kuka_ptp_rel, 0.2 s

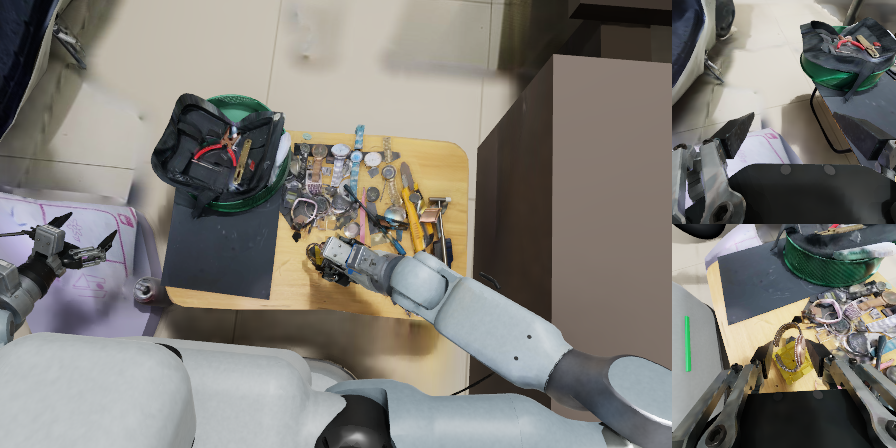R joints -123 -9 47 131 48 -14 -13, 271 -133 63, 21 60 -77, 95 -33 0, 46. L joints 121 -72 -71 -135 -24 31 33, 292 330 108, 76 -22 -61, -27 -96 1, 101. Camera 136 -178 1120, 19 2 -98, 9 -100 0

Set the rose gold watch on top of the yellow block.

R: PTP_REL {A1 1.19, A2 6.54, A3 -2.74, A4 2.43, A5 0.33, A6 -3.90, A7 5.64}
R: GRIP(32.0)
